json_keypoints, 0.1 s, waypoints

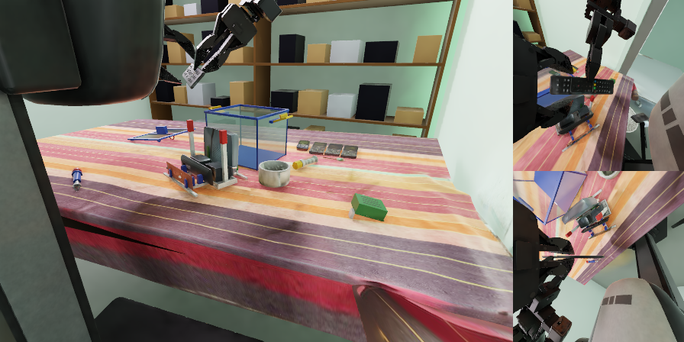R 267 -63 309, -26 66 -70, -51 52 68, 8. L 296 -15 299, 6 -76 -65, -38 59 -71, 64. Camera -361 -415 321, 88 28 -38, 31 -95 0
{"right": {"points": [298.2, -142.9, 393.4, 273.9, -70.7, 299.6, 259.6, -55.9, 318.9]}, "left": {"points": [288.5, 75.9, 377.2, 279.4, 9.7, 269.0, 311.6, -39.4, 328.9]}}

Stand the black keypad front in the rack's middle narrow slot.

{"right": {"points": [298.9, -142.2, 393.9, 272.2, -67.7, 303.2, 262.1, -57.2, 317.0]}, "left": {"points": [347.6, 131.3, 394.0, 351.8, 68.5, 283.5, 391.3, 23.6, 342.6]}}
